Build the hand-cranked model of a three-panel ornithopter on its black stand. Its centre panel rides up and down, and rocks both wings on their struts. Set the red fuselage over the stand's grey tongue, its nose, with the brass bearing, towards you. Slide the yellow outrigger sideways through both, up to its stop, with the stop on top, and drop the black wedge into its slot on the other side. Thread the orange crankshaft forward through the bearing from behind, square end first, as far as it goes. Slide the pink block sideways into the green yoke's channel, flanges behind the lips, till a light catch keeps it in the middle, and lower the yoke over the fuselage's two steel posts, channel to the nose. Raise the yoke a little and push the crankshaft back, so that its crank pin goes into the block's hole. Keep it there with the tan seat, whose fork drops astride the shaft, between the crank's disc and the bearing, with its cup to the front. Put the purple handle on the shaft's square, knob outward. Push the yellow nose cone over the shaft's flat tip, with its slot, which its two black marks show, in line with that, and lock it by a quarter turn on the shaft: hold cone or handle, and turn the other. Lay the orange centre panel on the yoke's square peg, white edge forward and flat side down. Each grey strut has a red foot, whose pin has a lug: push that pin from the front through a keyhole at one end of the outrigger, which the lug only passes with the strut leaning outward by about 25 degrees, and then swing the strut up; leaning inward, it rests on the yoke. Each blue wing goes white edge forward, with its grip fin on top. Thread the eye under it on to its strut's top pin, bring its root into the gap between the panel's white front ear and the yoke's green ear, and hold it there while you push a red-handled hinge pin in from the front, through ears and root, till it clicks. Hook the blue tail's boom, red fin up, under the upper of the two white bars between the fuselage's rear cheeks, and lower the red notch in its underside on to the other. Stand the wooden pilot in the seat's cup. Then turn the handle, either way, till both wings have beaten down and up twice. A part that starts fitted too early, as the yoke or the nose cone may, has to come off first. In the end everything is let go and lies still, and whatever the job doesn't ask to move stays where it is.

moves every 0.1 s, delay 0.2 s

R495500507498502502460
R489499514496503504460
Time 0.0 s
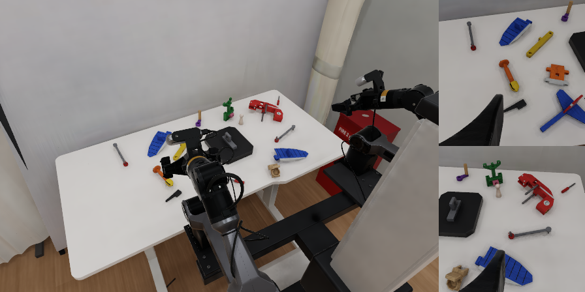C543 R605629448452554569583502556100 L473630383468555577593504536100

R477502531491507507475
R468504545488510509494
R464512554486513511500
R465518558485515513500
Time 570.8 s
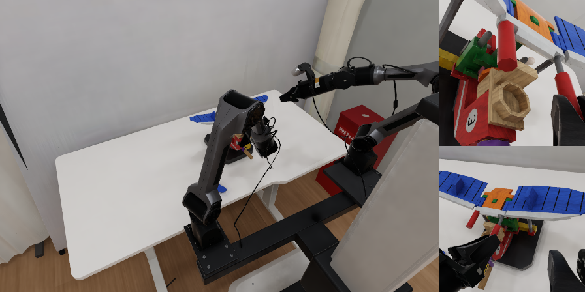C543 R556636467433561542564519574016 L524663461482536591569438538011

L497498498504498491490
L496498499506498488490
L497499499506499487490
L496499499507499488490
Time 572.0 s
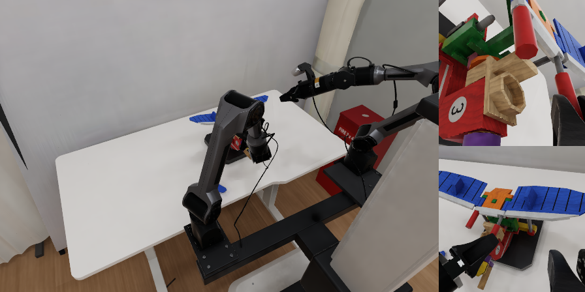C543 R556636467433561542564519574016 L524663461493525596548416526012

L501504502494500506490
L501503502492499508490
L500502502491498509490
L500500501491498508490
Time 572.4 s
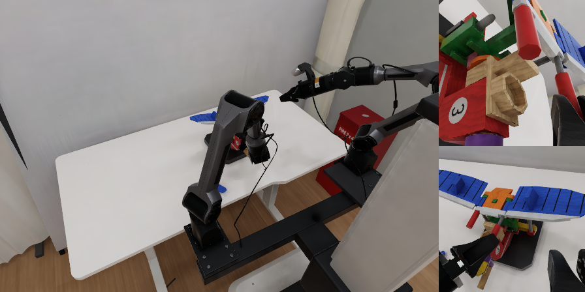C543 R556636467433561542564519574016 L524663461492527596553419527012

L499499501492497508490
L499497500493497508490
L500496499493498509490
L500495499493498509490
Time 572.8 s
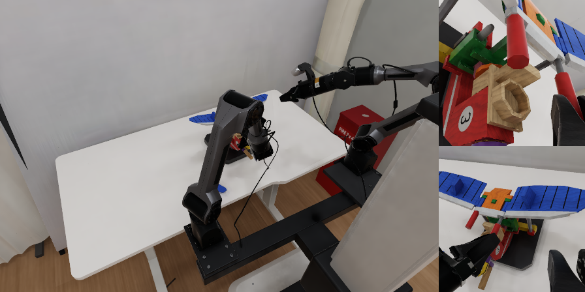C543 R556636467433561542564519574016 L523664461487532594561428534012

L500495499493498508490
L499495500494498508490
L500496501499499498490
L501498503505501489490
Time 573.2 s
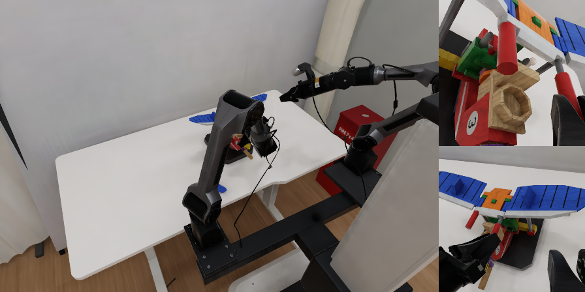C543 R556636467433561542564519574016 L523663462482537591569438539012

L501498502507501485490
L500499501507501485490
L501499500505501491490
L501499499502500495490
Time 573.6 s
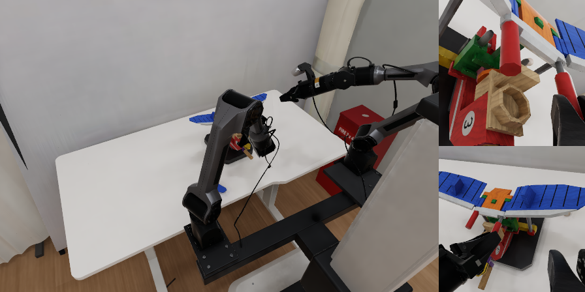C543 R556636467433561542564519574016 L523663462486534593560429535012

hold
hold
hold
hold
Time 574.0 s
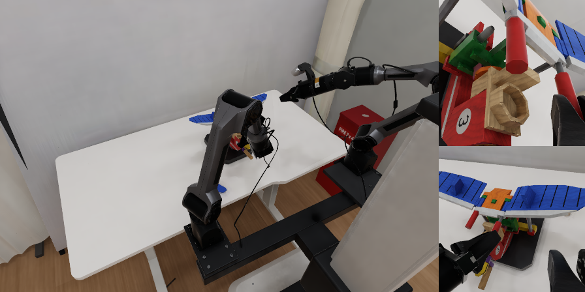C543 R556636467433561542564519574016 L523663462487533594558426534012

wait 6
L501501501502501496490
L501501502504501493490
L502502503505502491490
L502503504505503491490
L500502503506502492490
L497500503506500492490
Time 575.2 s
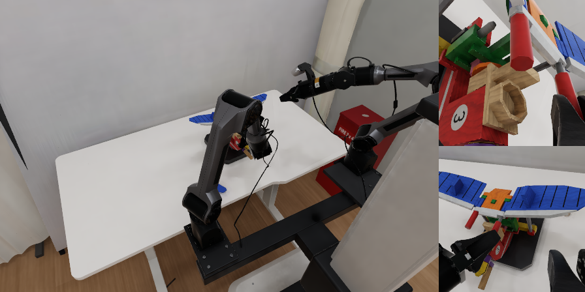C543 R556636467433561542564519574016 L522663462490530595550419531012

L495500502503499498490
L495498502500499504490
L495499503498499509490
L495499503496499512490
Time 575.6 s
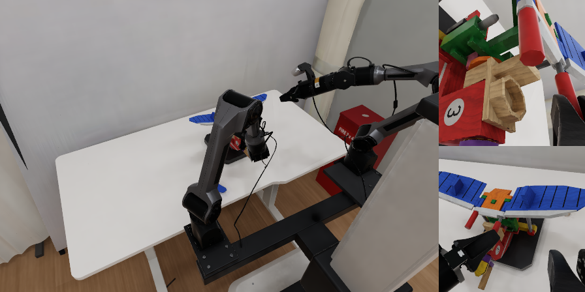C543 R556636467433561542564519574016 L522663462492527596544415528012

L495499504494498512490
L494498504494498512490
L495499505493499512490
L496499506493500512490
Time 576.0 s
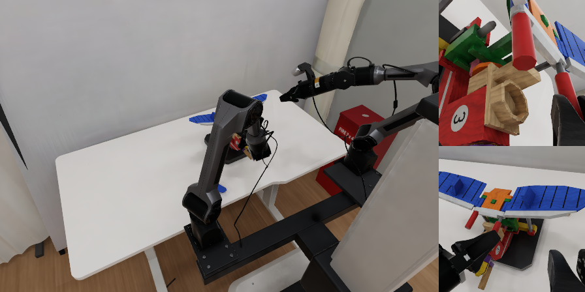C543 R556636467433561542564519574016 L522663462489531595554422532012

L497500506492500511490
L497500507492500511490
L497500507495500506490
L497501508499501501490
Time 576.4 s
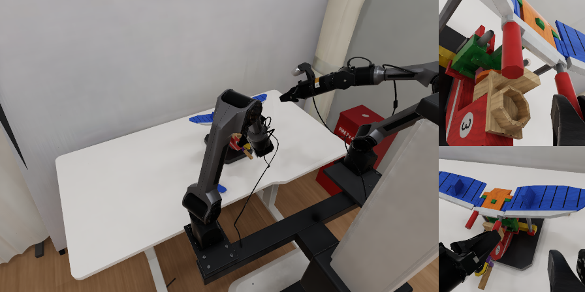C543 R556636467433561542564519574016 L522663463485536592563432537012

L497500507504500494490
L496499507507500490490
L496499506506500492490
L496500505503500496490
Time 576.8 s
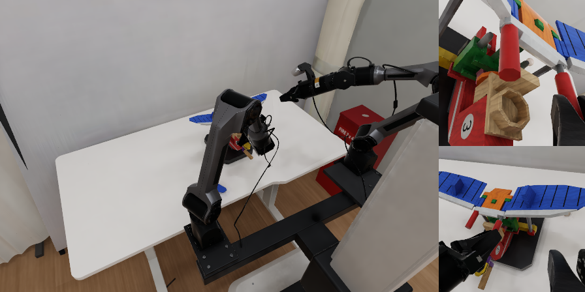C543 R556636467433561542564519574016 L522663463486536592560429536012

L497500504
L497500504
L497500504
L497500504
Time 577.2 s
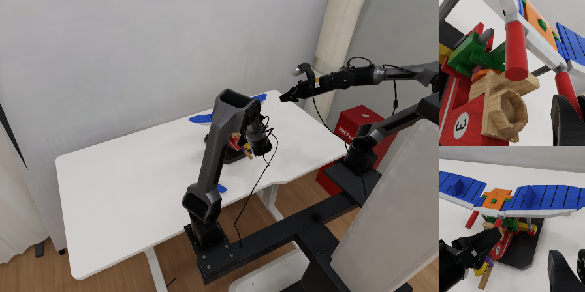C543 R556636467433561542564519574016 L522663463488534593556425535012

L497500504
L497500504
L497500504
L497500504
L497500503
L497500503
L497500504
L501502501
L504503499500502501490
L505503499
L506503498
L504501499
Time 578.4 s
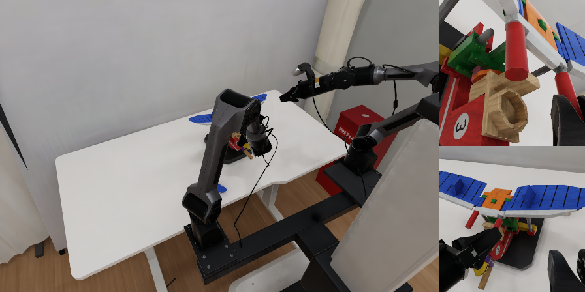C543 R556636467433561542564519574016 L522663463488534593556425534012

L502498499500500501490
L501497499503500498490
L500497500505499495490
L499496499507499492490
L498495499508499491490
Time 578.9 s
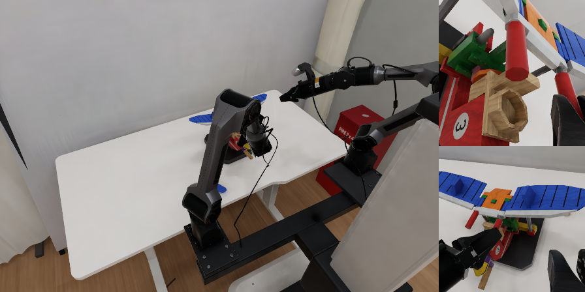C543 R556636467433561542564519574016 L522663463488533594555423534012

L497496500508499491490
L497496500508499491490
L498498501503500497490
L499500503499501503490
